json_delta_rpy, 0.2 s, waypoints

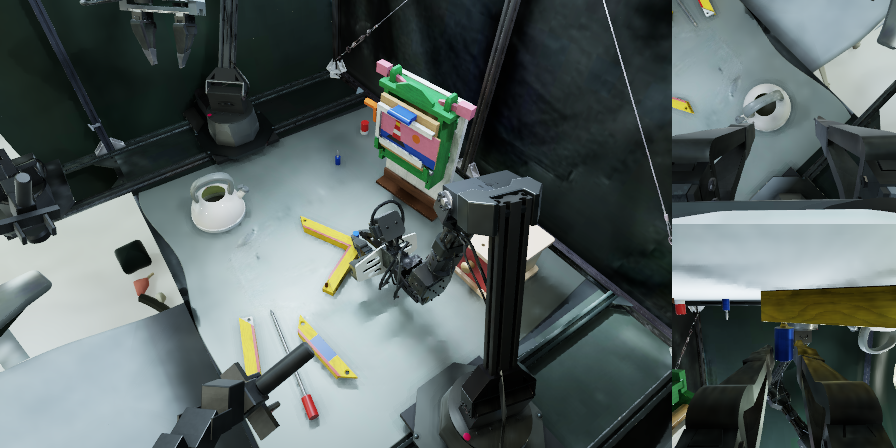R 58 -45 47, 0 97 -26, -100 0 1, 13. L -149 301 362, -33 -34 -88, -71 71 -1, 48. Camera -311 -529 794, 35 55 -76, 84 -55 -1

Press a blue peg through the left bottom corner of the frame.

{"right": {"position": {"x": -1.1, "y": -0.4, "z": -10.2}, "rotation": {"roll": -0.1, "pitch": 0.1, "yaw": 0.1}, "grip": 0.00}, "left": {"position": {"x": 0.3, "y": 0.1, "z": 0.0}, "rotation": {"roll": 0.0, "pitch": -0.1, "yaw": 0.1}}}
